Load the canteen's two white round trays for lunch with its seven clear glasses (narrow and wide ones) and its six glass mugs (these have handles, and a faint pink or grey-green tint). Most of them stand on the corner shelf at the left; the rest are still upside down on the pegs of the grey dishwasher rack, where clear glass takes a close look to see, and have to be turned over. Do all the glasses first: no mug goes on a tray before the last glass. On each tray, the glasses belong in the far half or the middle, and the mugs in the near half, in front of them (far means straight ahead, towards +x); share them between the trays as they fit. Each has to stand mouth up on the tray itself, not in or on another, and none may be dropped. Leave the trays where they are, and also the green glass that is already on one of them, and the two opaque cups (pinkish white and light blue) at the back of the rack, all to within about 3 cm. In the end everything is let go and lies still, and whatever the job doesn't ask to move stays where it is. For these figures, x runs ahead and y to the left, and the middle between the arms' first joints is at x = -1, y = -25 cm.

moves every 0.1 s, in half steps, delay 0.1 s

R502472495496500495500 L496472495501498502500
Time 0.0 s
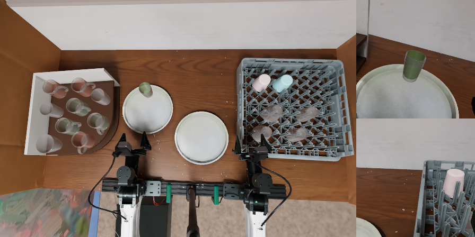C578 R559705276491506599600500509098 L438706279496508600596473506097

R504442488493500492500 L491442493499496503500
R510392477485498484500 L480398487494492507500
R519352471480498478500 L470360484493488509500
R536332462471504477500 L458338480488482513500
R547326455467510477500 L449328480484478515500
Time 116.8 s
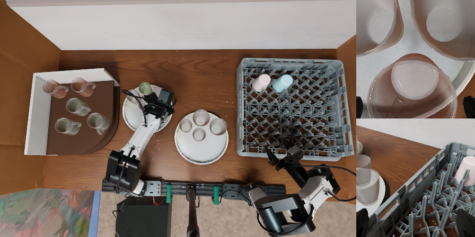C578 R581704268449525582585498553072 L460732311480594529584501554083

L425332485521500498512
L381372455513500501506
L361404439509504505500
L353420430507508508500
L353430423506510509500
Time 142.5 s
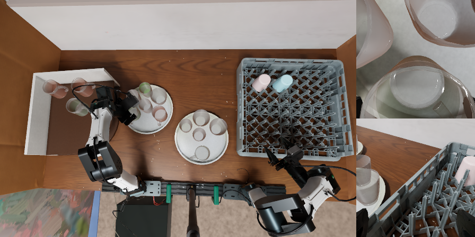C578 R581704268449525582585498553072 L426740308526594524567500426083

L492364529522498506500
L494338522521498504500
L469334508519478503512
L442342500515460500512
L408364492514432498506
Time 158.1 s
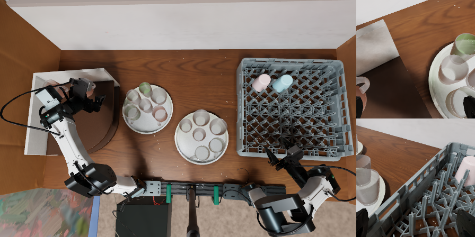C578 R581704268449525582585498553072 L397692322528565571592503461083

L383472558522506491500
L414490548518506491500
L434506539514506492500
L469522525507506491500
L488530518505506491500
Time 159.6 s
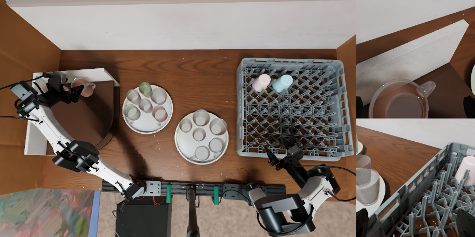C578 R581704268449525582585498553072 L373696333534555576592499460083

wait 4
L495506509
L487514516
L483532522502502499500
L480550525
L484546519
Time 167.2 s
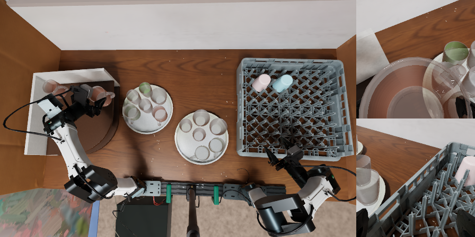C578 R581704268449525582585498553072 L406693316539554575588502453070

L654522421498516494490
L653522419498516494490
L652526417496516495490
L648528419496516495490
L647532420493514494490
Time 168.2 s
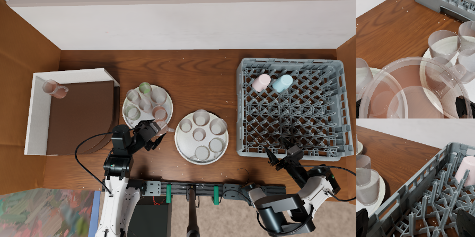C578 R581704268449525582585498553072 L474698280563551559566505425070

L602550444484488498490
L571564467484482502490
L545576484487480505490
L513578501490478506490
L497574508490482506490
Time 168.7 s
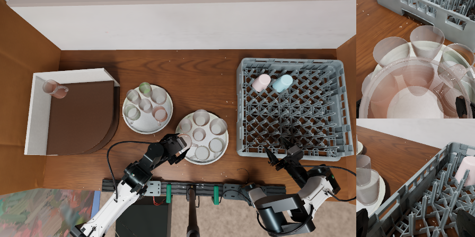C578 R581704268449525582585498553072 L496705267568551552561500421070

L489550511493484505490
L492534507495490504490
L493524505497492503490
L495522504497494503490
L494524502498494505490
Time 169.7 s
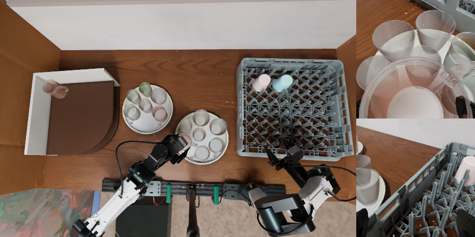C578 R581704268449525582585498553072 L496712268563555555566499425070

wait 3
L498498501501500502490
L497498499499500503490
L497496499
L496494500498500505490
L498492501
L500486504
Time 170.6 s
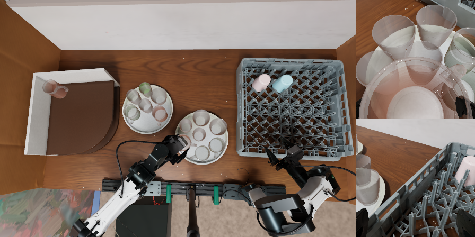C578 R581704268449525582585498553072 L495714268562557554566498425070

L502480506
L502478506
L502478506
L504482505
L501490504
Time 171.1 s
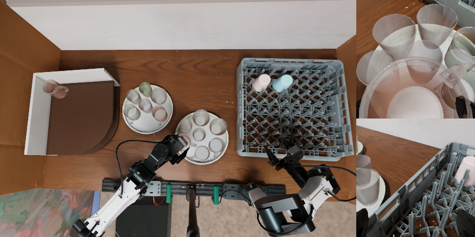C578 R581704268449525582585498553072 L495713268562558554566499425070

hold
hold
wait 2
L503516497
L504532494
L505570496
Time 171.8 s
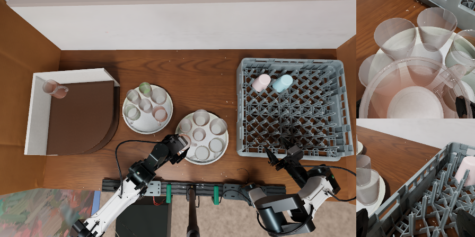C578 R581704268449525582585498553072 L496712269562556555566500425070

L501616491493500503490
L499636492488498507490
L502628495488498507490
L502598495490498506490
L496582491490498506490
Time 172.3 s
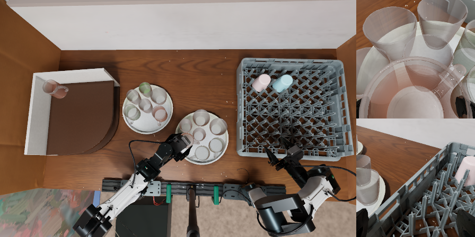C578 R581704268449525582585498553072 L499726271563553556566501425070

L491566484491498504490
L491554482493500503490
L490544480491500504490
L490536480493500503490
L491528482493500503490
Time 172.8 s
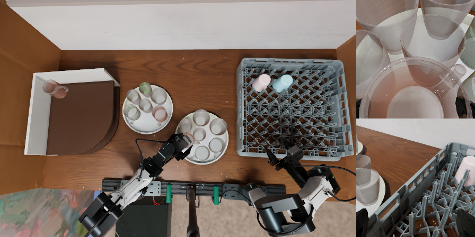C578 R581704268449525582585498553072 L499733272562555556566501425070

L491528482493500503490
L491528482493500503490
L491526482493500503490
L493522483
L496514489
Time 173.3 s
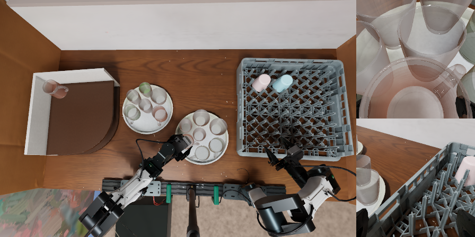C578 R581704268449525582585498553072 L498736271562557555566500425070

L498506494
hold
hold
hold
L500500500502500499514
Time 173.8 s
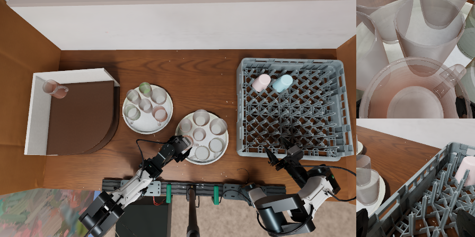C578 R581704268449525582585498553072 L498737270561558554566499425070

L500498500502500499514
L508452510508500493510
L515406520514500488500
L513368521516500485500
L509350518514500488500
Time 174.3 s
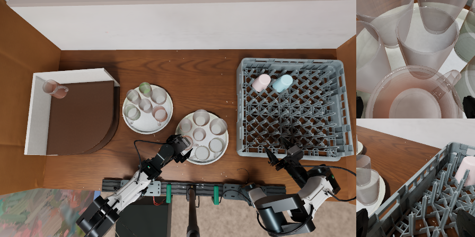C578 R581704268449525582585498553072 L498731270563555555566500425082

L469366519510496494500
L436378528511494496500
L392398541512488497505
L371412543513488499505
L359440546505484502500
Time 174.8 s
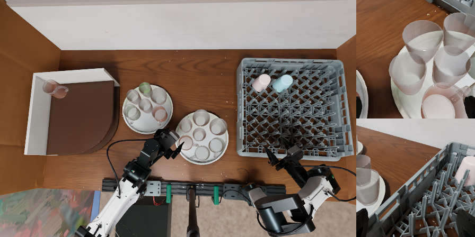C578 R581704268449525582585498553072 L483710276555554564575500434086

L362460547501484504500
L362462549501478502500
L358460548503474501500
L353456548506466500500
L350454550509460501500
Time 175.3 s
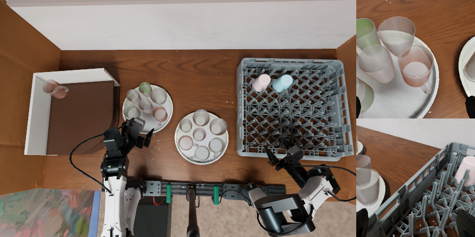C578 R581704268449525582585498553072 L448706288533558574591499459087

L348454550506452500500
L342456553506446500500
L334456554504438499500
L324460551501430497500
L318462551501426497500
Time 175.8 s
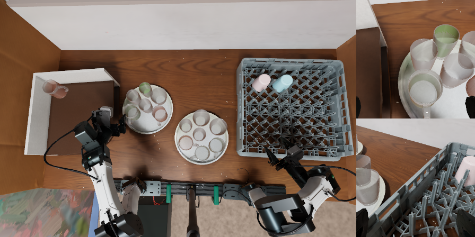C578 R581704268449525582585498553072 L416701300504557582600500495087

L315464549501424497500
L313464545499422498500
L310464542499422498500
L307462541502424499500
L307464539502426499500
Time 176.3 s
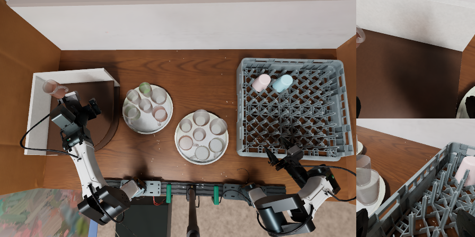C578 R581704268449525582585498553072 L380696313469558575592499539087

L316472535502432499500
L325476531502438499500
L353500525499450498500
L376518519497458497500
L417538508494470496500
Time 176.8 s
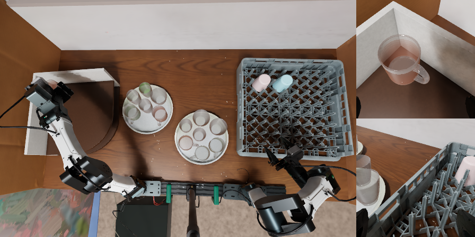C578 R581704268449525582585498553072 L347693324444559559572498570087

L445544503494478496500
L465526493495486498500
L473506491498490501500
L477492492501492502500
L478490494501494502500
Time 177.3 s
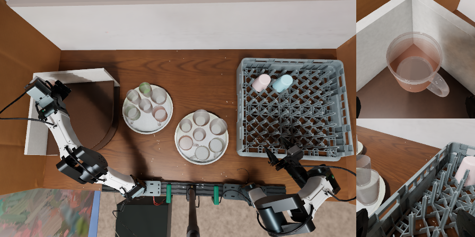C578 R581704268449525582585498553072 L340701326441563551565499576087

L480490493
L480492493
L484500491
L489504494
L495506498
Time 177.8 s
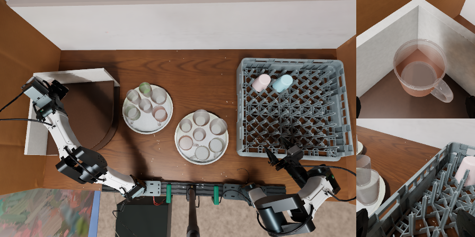C578 R581704268449525582585498553072 L338699325439562550563499577087

hold
hold
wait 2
L487502512
L474504526
L461512542498498501500
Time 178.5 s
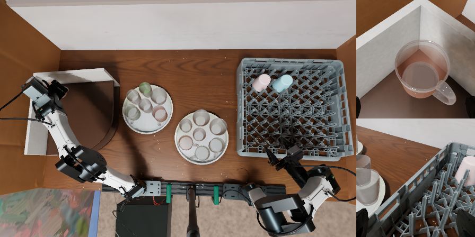C578 R581704268449525582585498553072 L336700326439562550563499578087

L455522548
L466530538
L481532523
L493518509
L496502506
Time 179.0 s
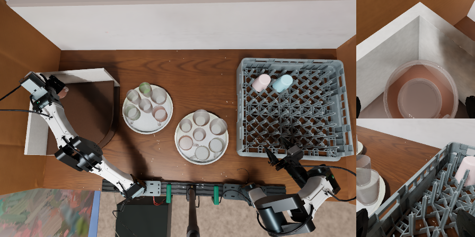C578 R581704268449525582585498553072 L329706333439564548562501578087

L498494505
L498496505
L498496505
L498496505
hold
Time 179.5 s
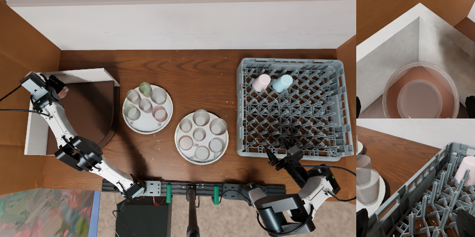C578 R581704268449525582585498553072 L329705334439563548562500578087

hold
hold
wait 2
L501516502
L501530504
L501548504
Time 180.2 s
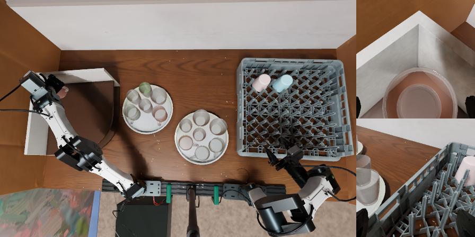C578 R581704268449525582585498553072 L328704335438560550562500578087

L503570503495500493500
L500566506495500493500
L502562506493502494500
L504546500493502494500
L506532498496502495500
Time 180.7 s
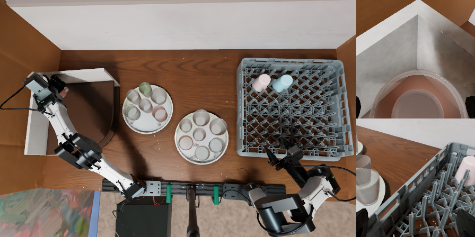C578 R581704268449525582585498553072 L326711336437560550562500579087

L507522497496502495500
L507522497496502495500
L509522496496502495500
L509522496496502495500
L509522496496502495500
L507516497
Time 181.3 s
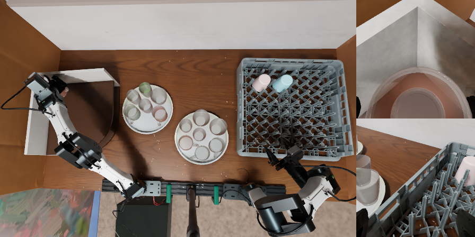C578 R581704268449525582585498553072 L326712336438561549562500579087

L506510500
L504504500
hold
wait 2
L503492501500500500493
L503484501503500501493
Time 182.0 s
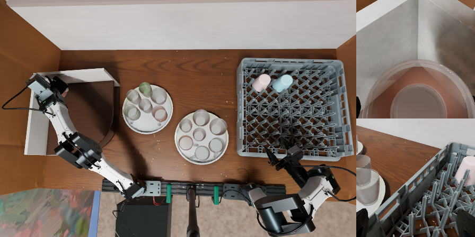C578 R581704268449526582585498553072 L327714336438562549562500579085

L501484502503500503486
L498484501501500504486
L497484499501498504486
L497482499501498504486
L497484499501498504486
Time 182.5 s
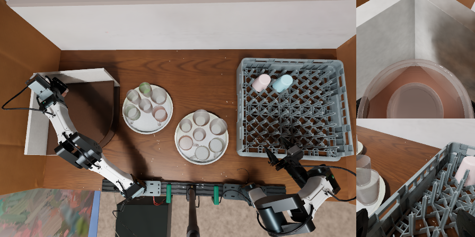C578 R581704268449526582585498553072 L327714336439562550563499578072

L497486497501498504493
L494450502505498507493
L490414506507500508493
L493390505507498508490
L492370512512500513490
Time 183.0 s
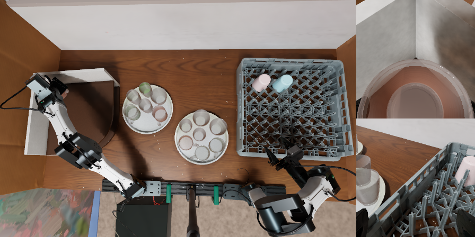C578 R581704268449526582585498553072 L328712335441565548562499578072

L528378495512500513490
L565392474511502511490
L612412453508506510490
L644400455514512514490
L662404459519520514490
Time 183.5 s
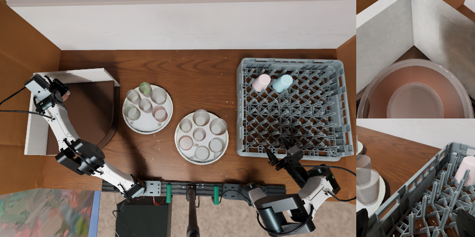C578 R581704268449526582585498553072 L339705329442566548564501577072

L663426456518524512490
L661450450514526507490
L662466452511532506490
L663466456511536506490
L665464460514540507490
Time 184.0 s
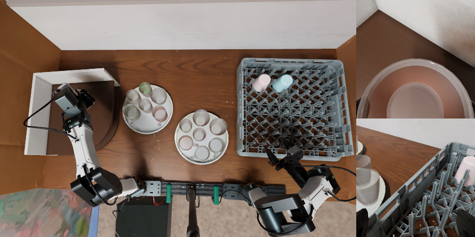C578 R581704268449526582585498553072 L374702318450564558576500565072

L666464462516542507490
L666466462515542505490
L665472460514542503490
L665478455513540501490
L654488455511534500490
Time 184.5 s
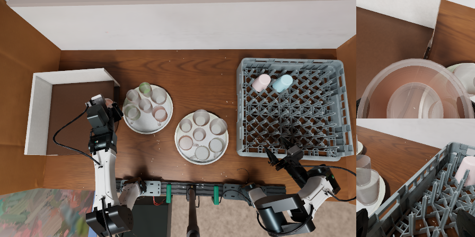C578 R581704268449526582585498553072 L411702308468562572592500540072

L643492458510526498490
L606508468508514499490
L576524476504506500490
L534532488503498501490
L512528502504496500490
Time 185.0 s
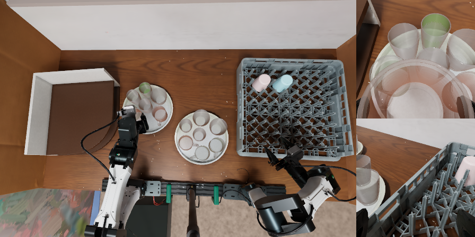C578 R581704268449526582585498553072 L439709299485564575598500519072

L497508508506494500490
L499496507506496500490
L499486507509496501490
L499480509509496501490
L499480507509496501490
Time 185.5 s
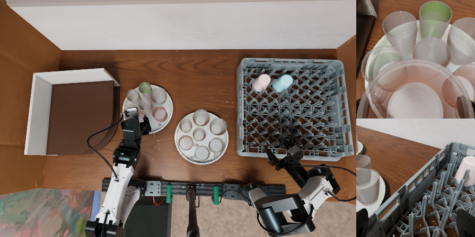C578 R581704268449526582585498553072 L440713299485565574598500520072

L499480509509498501490
L499480509509498501490
L500484504
L501488502
L501488502
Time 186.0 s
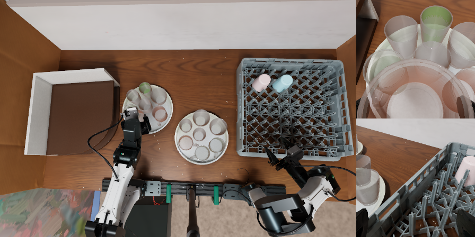C578 R581704268449526582585498553072 L440712300483563575598500521072

L501490502
L501492502
L501494502
L501496502
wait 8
L500512496496500500490
L501528491492500497490
L501566491493500499490
L501604491493500499490
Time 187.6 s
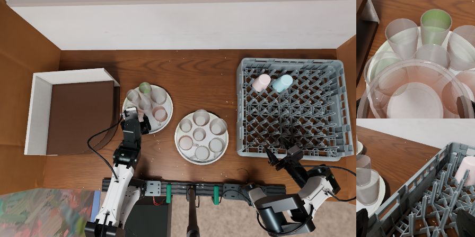C578 R581704268449526582585498553072 L440711300483561577598499522072

L500636489485500500490
L501648487478502500490
L501620487483502500490
L500598485485502500490
L499578481485502500490
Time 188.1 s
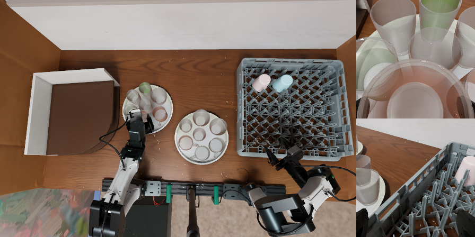C578 R581704268449526582585498553072 L440728303483560578598499522072

L500568478485502500490
L499554477487502499490
L499546477487500499490
L500540478489502500490
L500538478489502500490
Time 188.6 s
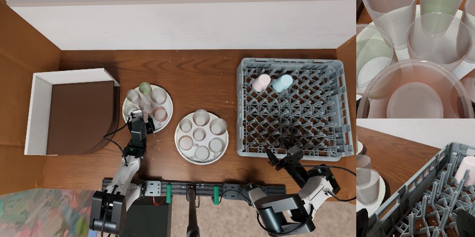C578 R581704268449526582585498553072 L440733303483561577598499522072

L499538477487502501490
L499540477487500499490
L499532481489500500490
L501520487493502499490
L501510493
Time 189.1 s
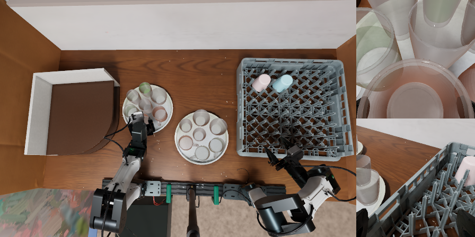C578 R581704268449526582585498553072 L440737301483564575598500522072

L501504497
hold
hold
hold
hold
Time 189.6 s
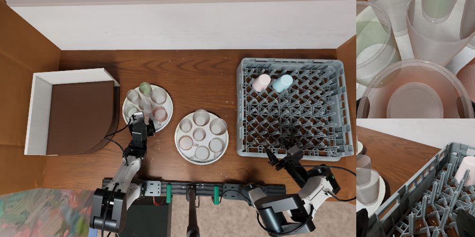C578 R581704268449526582585498553072 L440737300484565575598499521072

L500500500500498500514
L500498500500498500513
L502446514511500500509
L503394529521500498500
L506344530525500497500
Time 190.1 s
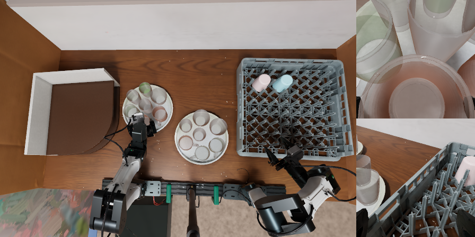C578 R581704268449525582585498553072 L440737299484566573598500521083

L507320523523500497500
L518320486514506497512
L531316464512512497512
L551316445512522497506
L560320435511526496500
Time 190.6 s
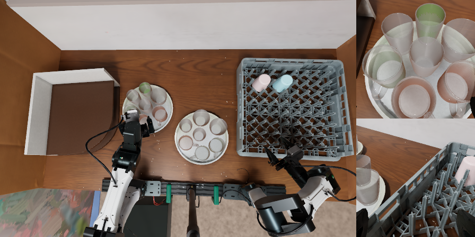C578 R581704268449525582585498553072 L443706295487564575598499517095

L566334422507532495500
L566342417504532494500
L572362426498532494500
L575380435494528496500
L563406449493520499500
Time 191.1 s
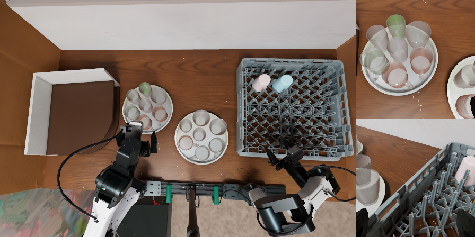C578 R581704268449525582585498553072 L457676275506568573600499493095

L547432457494510500500
L526452472498502501500
L512464482500496500500
L502476495503494501500
L498480501506494500500
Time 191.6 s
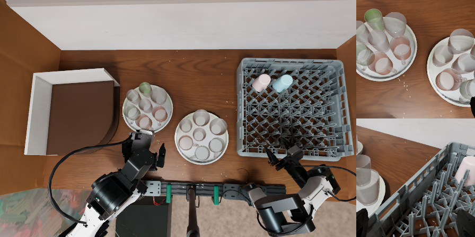C578 R581704268449525582585498553072 L467667266513574566598499482095

L495484504506494500500
L495486504506494500500
L495486504504496500500
L495486504505496502500
L495488504
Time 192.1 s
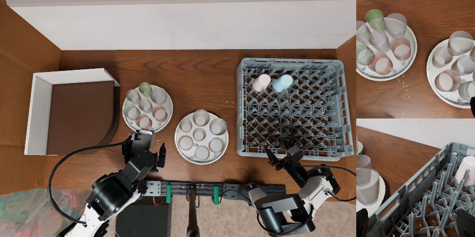C578 R581704268449525582585498553072 L467666266512573567599499483095

L497494503
hold
hold
hold
hold
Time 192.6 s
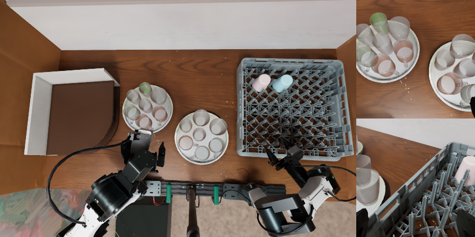C578 R581704268449525582585498553072 L466665267511572568599500485095

hold
hold
hold
hold
hold
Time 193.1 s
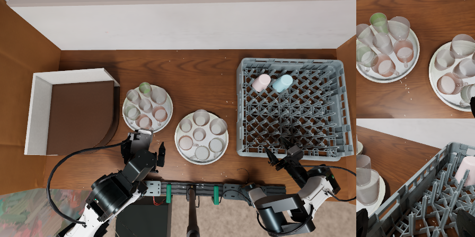C578 R581704268449525582585498553072 L466665267511572568599500485095

hold
hold
hold
hold
hold
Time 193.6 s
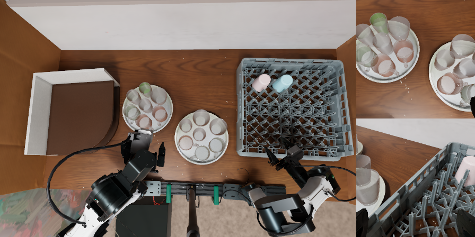C578 R581704268449525582585498553072 L466665267511572568599500485095

done
